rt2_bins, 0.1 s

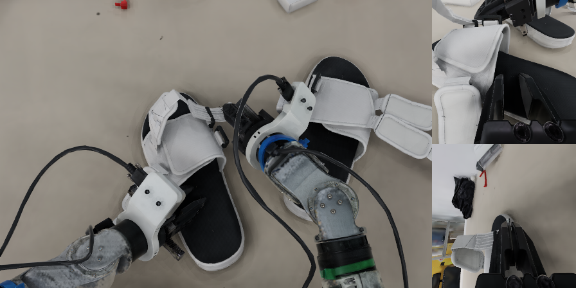R 439 -20 50, 81 41 -42, -15 -55 -82, 2. L 320 37 32, 58 -69 -43, -77 -64 1, 18. Camera 83 28 661, 45 -4 -89, -8 -100 0

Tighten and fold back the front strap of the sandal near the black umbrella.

0 130 124 132 121 120 127 255 128 128 128 128 128 129 196
